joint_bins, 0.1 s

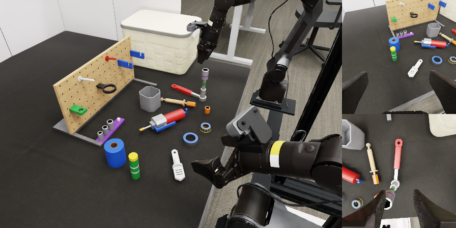R joints 9 78 -56 1 60 16, 273 -270 173, 21 7 -97, -16 -98 -11, 44. L joints -5 -1 -28 -10 65 16, 100 260 245, 82 -25 -52, -34 -94 -8, 100. Camera 50 620 639, 29 -71 -64, -93 -38 1

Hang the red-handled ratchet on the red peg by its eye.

129 148 121 128 127 133 113 128 128 128 128 128 128 255
